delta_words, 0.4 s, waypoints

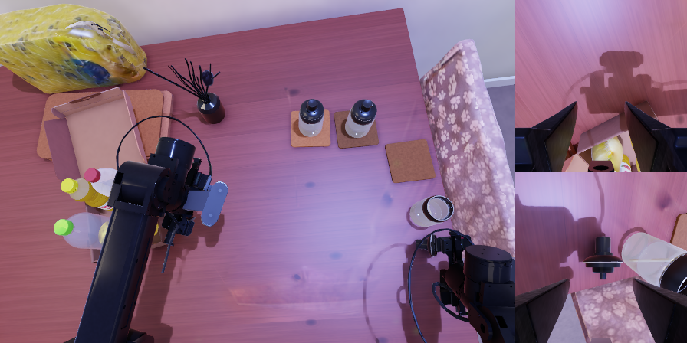R 305 774 2, 5 90 42, -11 -42 90, 68. L -218 680 110, 1 100 3, -31 3 -95, 50. Camera 851, -12 96 25, 99 12 0

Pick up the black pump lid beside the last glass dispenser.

R right 2 down 49 away 26 tipaway 1 close 1 L right 0 tipaway 0 open 1
